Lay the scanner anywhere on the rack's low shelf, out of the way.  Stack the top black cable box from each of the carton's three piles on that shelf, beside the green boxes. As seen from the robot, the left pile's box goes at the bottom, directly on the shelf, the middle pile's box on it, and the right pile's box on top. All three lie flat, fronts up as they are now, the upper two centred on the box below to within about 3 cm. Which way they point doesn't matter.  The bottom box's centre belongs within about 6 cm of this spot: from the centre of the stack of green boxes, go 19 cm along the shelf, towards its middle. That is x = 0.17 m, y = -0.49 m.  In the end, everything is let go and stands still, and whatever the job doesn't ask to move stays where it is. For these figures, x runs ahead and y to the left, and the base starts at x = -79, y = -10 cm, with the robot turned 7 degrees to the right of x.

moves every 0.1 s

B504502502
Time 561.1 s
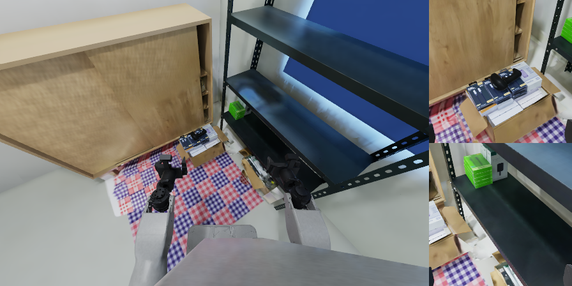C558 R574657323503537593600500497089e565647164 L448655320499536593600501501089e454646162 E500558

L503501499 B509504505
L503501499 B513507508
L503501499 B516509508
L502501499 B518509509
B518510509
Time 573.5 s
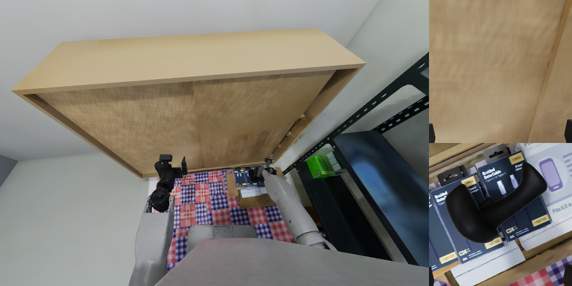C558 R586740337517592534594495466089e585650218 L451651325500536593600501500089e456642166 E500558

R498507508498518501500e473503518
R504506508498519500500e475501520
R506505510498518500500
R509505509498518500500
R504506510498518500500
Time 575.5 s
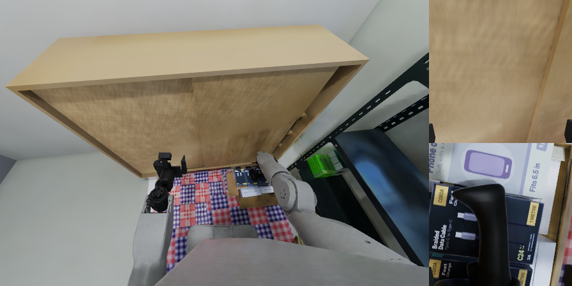C558 R598758346536593494526484405089e566629275 L452646323500536593600501500089e456642164 E500558

R501515497 L500505501
R501512499 L500503501
R502512500
R502511500 L499502501
R502511501e506495516 L499503500
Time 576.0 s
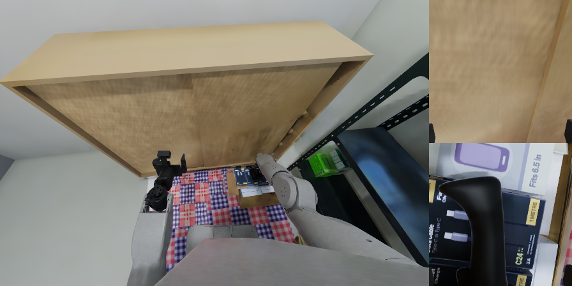C558 R601759342536593494527483405089e571627274 L456641320499536593600501501089e461641162 E500558

R502507503 L499502500
R503506506 L500502500
R502506502 L500503501
R501504500 L499503501
R501503499 L499502500
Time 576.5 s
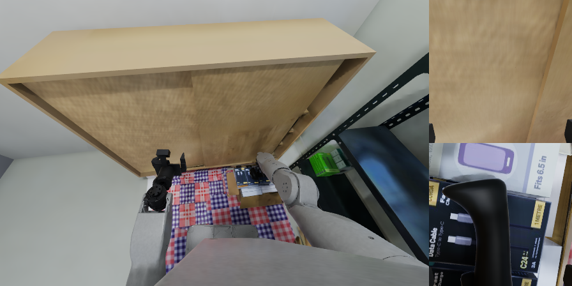C558 R604757342536593494526484405089e573624276 L458639319500536593600501500089e462641162 E500558

R501502499
R501502499
R501503499
R500503499
R500502499 L500502500
hold
R501502499
R501503499
R501502499
R501502499
R501502499
R501502500
R501515500500500500495
R501525500500500500495
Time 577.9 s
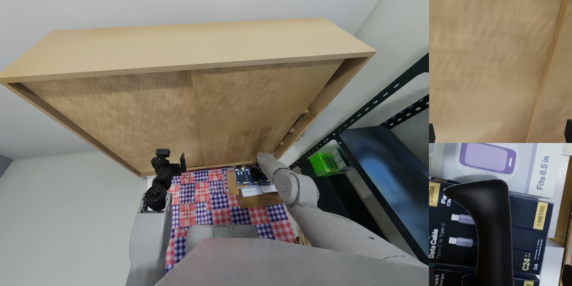C558 R604758343536593495526485405086e573625276 L458638319500536593600501500089e462642162 E500558

R501528499 L499502501
R501527498 L498505501
R501524499 L499506501
R501520499 L500505501
R500517499 L499504501
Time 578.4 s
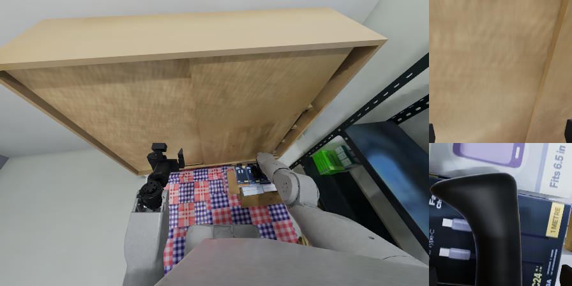C558 R599759345536593494525484405084e567625279 L453629324501536593600500499089e456644170 E500558

R501514499 L499503500
R501512500 L499503500
R500510500 L499503500
R500509500503500501500 L499503501
R500510501506500501500 L499502500
